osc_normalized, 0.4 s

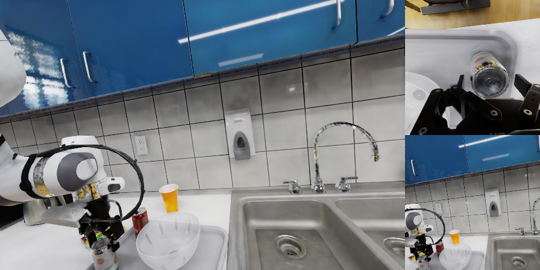R 410 125 83, 1 1 -100, 10 100 1, 88. Camera 46 -308 430, 97 22 -11, 20 -97 -14

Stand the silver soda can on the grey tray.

[-0.053, -0.003, 0.421, -0.001, 0.004, 0.000, -1.00]
